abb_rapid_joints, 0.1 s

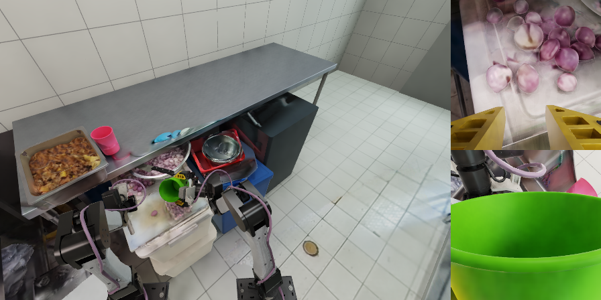R joints 29 118 53 65 -51 -50, 357 116 159, 18 98 0, 64 -11 76, 90. L joints 22 98 32 28 5 4, 375 366 41, 76 21 -61, 27 -96 0, 31. Camera -127 -69 877, 70 -4 -71, -5 -100 1
T_ROB_R: MoveAbsJ [29.2,118.4,52.7,65.0,-50.5,-50.5], vmax, fine, tool0;
T_ROB_R: g_MoveTo 89.8;
T_ROB_L: MoveAbsJ [21.7,98.3,31.9,28.3,4.8,3.7], vmax, fine, tool0;
T_ROB_L: g_MoveTo 30.5;

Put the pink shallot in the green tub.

T_ROB_R: MoveAbsJ [26.5,115.9,51.3,60.1,-57.5,-61.3], vmax, fine, tool0;
T_ROB_R: g_MoveTo 48.8;
T_ROB_L: MoveAbsJ [21.1,98.6,32.5,28.7,4.2,3.3], vmax, fine, tool0;
T_ROB_L: g_MoveTo 30.3;
